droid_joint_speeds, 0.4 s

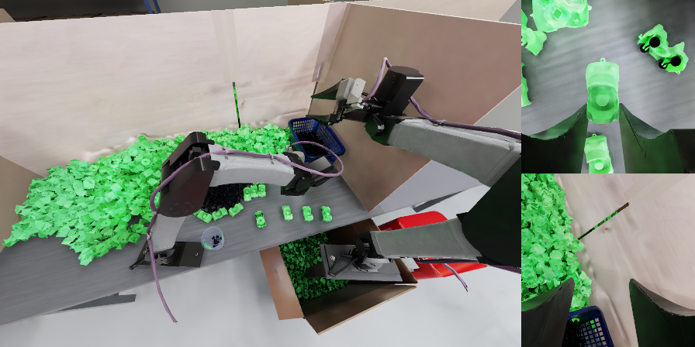R joints 2 81 58 21 -68 -51, 385 -149 326, 34 94 -1, 62 -22 75, 56. L joints -68 125 96 -44 -34 -62, 239 -100 57, 62 -2 -79, -2 -100 1, 31. Camera -75 -1 569, 61 3 -79, 3 -100 -2

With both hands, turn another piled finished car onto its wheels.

[0.00, -0.01, 0.01, -0.04, 0.00, 0.00, 0.37, 0.01, 0.02, -0.03, 0.07, 0.01, 0.00, 1.00]
